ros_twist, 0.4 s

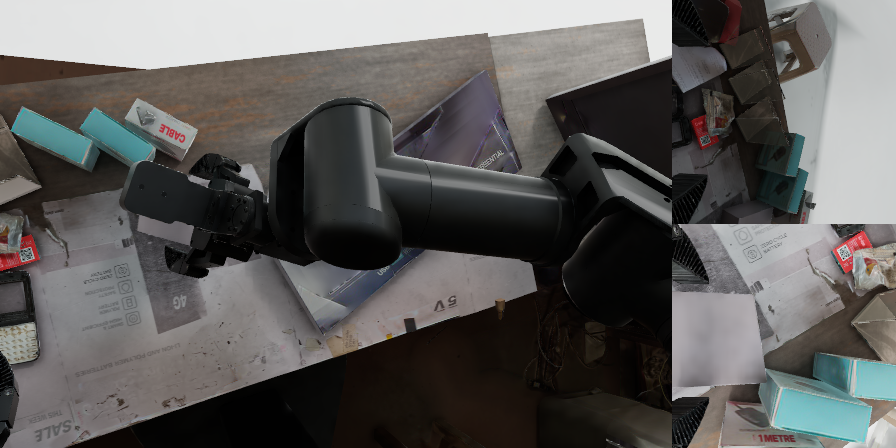R 345 88 40, 16 28 -95, 87 -49 0, 96. L 267 348 152, 79 -19 -58, -25 -97 -2, 105. Camera 332 126 732, -6 -33 -94, -20 -92 33

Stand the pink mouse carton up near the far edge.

right_twist: {linear: {x: 0.005, y: 0.008, z: -0.024}, angular: {x: 0.00, y: 0.00, z: 0.00}}
right_gripper: {position: 0.096}
left_twist: {linear: {x: 0.000, y: 0.000, z: 0.000}, angular: {x: 0.00, y: 0.00, z: 0.00}}
left_gripper: {position: 0.105}
